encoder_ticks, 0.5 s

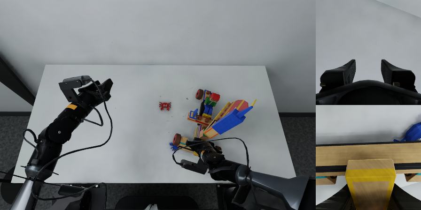R joints 55 75 -20 -63 30 -55, 211 -169 61, 57 4 -82, 24 95 21, 31. L joints -8 56 -48 -50 19 20, 332 189 327, 88 -35 -32, 16 86 -48, 47. Camera -4 14 884, 42 -1 -91, 1 -100 1
2675,2904,1816,1334,2391,1423,31,1958,2685,1507,1483,2260,2272,47

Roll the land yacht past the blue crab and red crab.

2943,2877,1832,1427,2541,1592,17,1959,2684,1504,1475,2266,2280,47
